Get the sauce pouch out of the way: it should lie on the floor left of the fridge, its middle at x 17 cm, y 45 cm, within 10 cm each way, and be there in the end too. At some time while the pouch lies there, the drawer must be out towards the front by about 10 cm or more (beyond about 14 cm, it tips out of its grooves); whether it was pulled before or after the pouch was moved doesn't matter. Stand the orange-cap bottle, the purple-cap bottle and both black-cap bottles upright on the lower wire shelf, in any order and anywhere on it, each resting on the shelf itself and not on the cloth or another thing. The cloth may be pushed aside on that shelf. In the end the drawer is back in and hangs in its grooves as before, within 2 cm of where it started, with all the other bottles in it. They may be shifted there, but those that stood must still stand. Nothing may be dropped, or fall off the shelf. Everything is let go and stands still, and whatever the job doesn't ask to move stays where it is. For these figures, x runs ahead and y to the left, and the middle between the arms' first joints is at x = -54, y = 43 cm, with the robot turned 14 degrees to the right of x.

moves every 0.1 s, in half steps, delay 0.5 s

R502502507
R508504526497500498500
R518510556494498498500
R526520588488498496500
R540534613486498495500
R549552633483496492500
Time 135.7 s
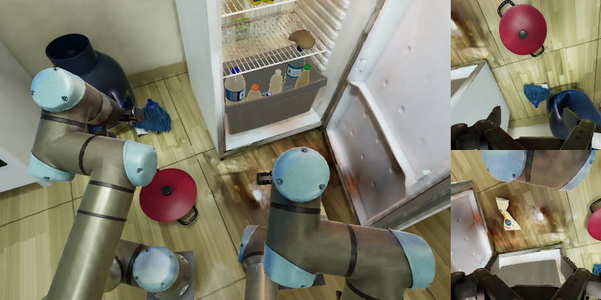C558 R537656322513589543401515499087 L423652366494588548401500488087

R567570644482496494500
R578590652478496493500
R590614649476496495500
R598638642474494495500
R605662626474494498500
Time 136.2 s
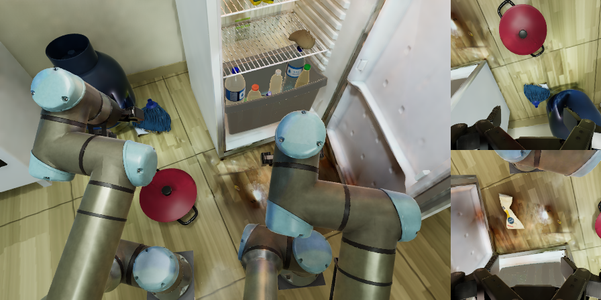C558 R543660339516592537402518496087 L423652366494588548401500488087

R610682606471492498500
R609698581473492499500
R606708556472492501500
R597712528472492504500
R586710503472492507500
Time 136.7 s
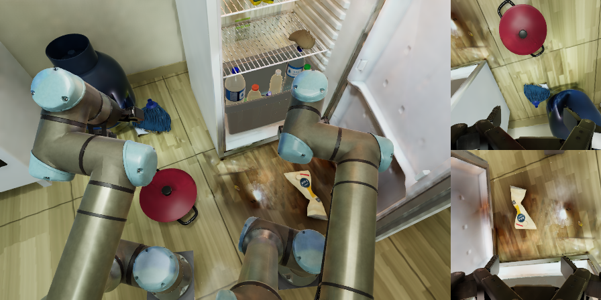C558 R559681369519596523403521490087 L423652366494588548401500488087

R571704479475492506500
R559694459477492507500
R546678447478492509500
R533658440480492510500
R520636437484494508500
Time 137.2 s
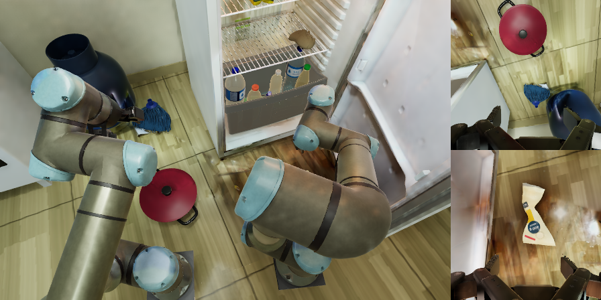C558 R585730387517598500404517478087 L423652366494588548401500488087

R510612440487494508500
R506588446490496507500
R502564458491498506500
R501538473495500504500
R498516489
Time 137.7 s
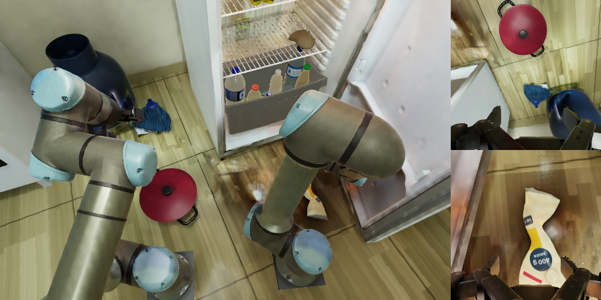C558 R596768379512598485405507470087 L423652366494588548401500488087

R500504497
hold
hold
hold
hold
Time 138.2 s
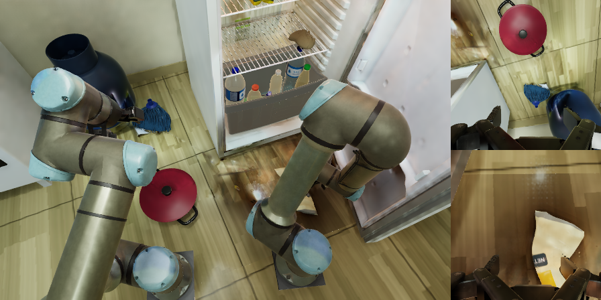C558 R598788368508597478406500467087 L423652366494588548401500488087

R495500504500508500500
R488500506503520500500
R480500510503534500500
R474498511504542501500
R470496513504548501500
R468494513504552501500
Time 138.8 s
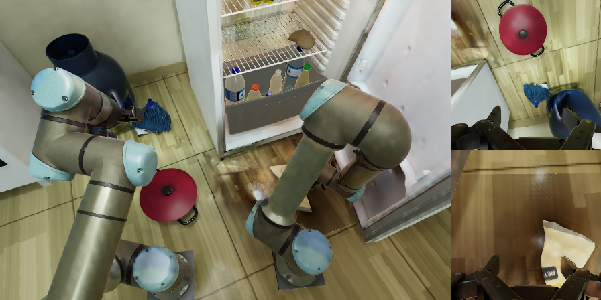C558 R598788367507597477405500468087 L423652366494588548401500488087

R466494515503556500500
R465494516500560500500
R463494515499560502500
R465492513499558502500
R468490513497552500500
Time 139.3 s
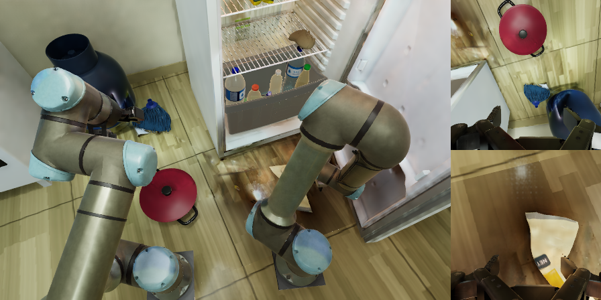C558 R592788369500598479400500497087 L423652366494588548401500488087

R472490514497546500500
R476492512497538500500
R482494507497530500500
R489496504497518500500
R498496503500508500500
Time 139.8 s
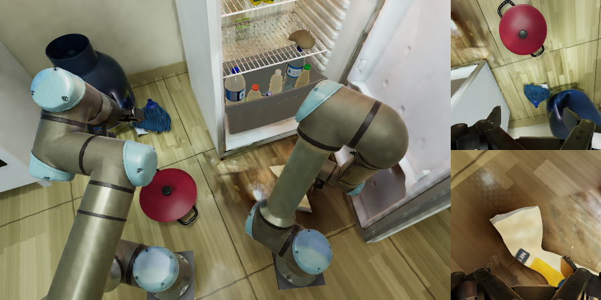C558 R584787372490598480409499542087 L423652366494588548401500488087

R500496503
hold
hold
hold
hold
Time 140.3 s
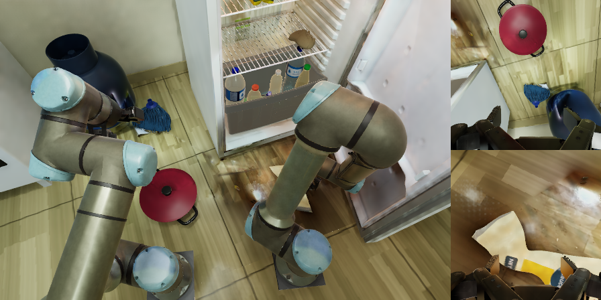C558 R579786374485597481422500563087 L423652366494588548401500488087

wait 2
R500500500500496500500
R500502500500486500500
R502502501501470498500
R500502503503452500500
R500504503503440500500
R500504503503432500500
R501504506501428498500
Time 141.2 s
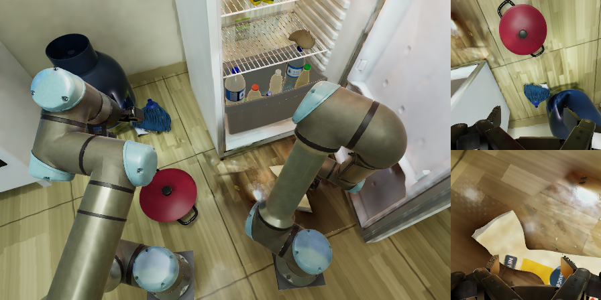C558 R579786374485597481422500563087 L423652366494588548401500488087

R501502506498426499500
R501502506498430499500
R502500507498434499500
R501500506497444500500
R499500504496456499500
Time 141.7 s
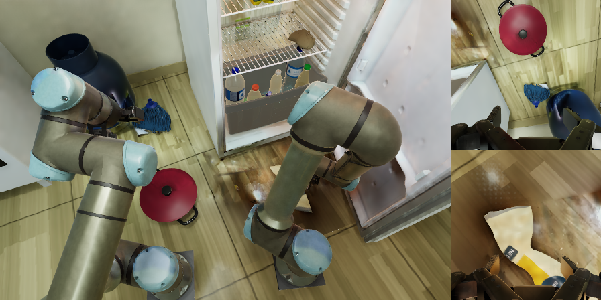C558 R580786375494598479403499525087 L423652366494588548401500488087

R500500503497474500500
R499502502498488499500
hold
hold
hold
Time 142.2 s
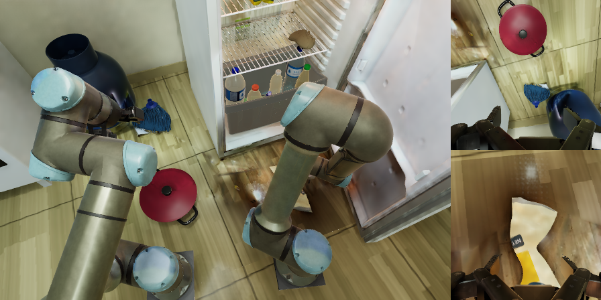C558 R580786376506597478403500474087 L423652366494588548401500488087

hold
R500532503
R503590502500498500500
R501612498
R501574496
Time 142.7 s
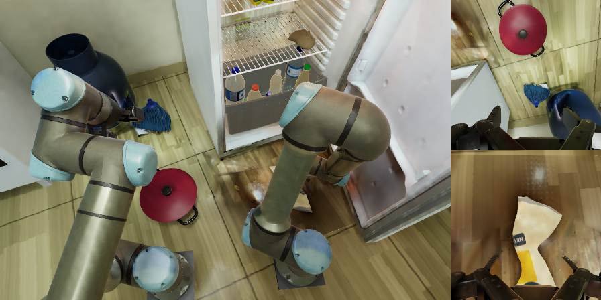C558 R580786376508597477406500466087 L423652366494588548401500488087

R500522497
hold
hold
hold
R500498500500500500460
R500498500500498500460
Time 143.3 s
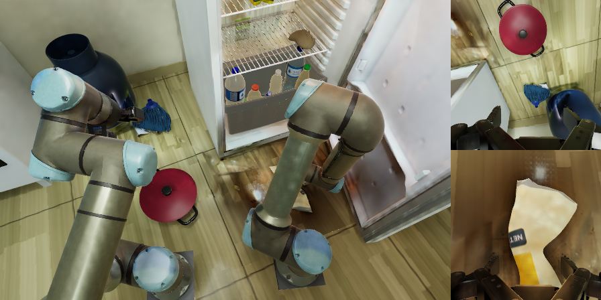C558 R580801376509597477406500465087 L423652366494588548401500488087

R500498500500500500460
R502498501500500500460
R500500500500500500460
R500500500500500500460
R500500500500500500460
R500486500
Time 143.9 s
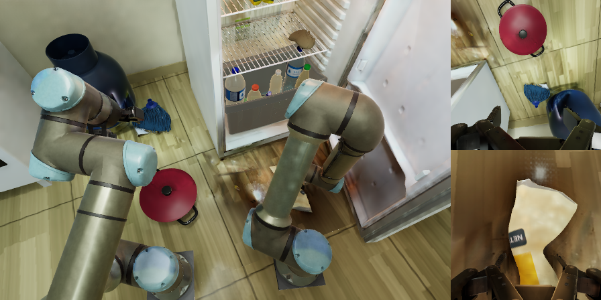C558 R580801376509597477406500465064 L423652366494588548401500488087

R500464500
R502454501
R500470500
R500490500
hold
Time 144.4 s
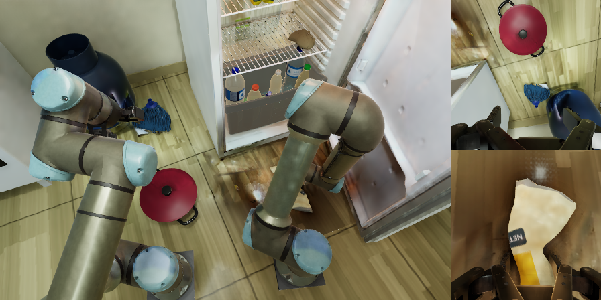C558 R580801376509597477406500465059 L423652366494588548401500488087

hold
hold
R494498505
R473488515502496501490
R440476530502490501490
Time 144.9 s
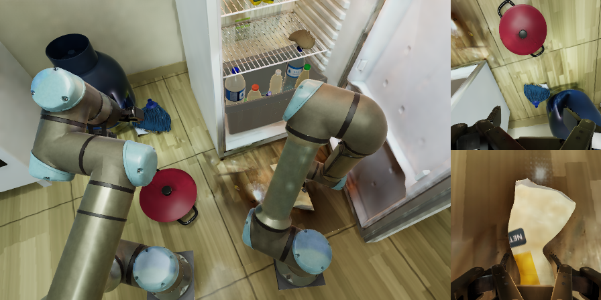C558 R580794376509597477406500465059 L423652366494588548401500488087

R406460541502486501490
R374448547501484498490
R343434544503482500490
R316422531502478501490
R294410509502476501490
R283400485500474500490
R277392456500474500490
R282388427500474500490
